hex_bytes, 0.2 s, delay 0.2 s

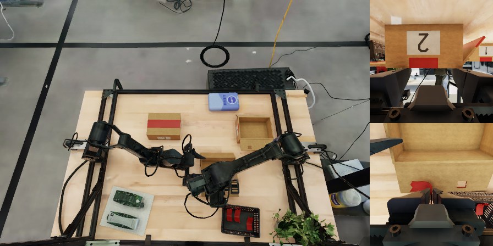R 104 968 124, 6 99 -14, 100 -6 -2, 2. L 60 985 232, 93 36 -5, 5 0 100, 68. Camera 1059, -2 91 41, 100 2 0

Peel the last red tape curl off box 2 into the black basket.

7F181076D8117F480AFFF80080080080080080026F
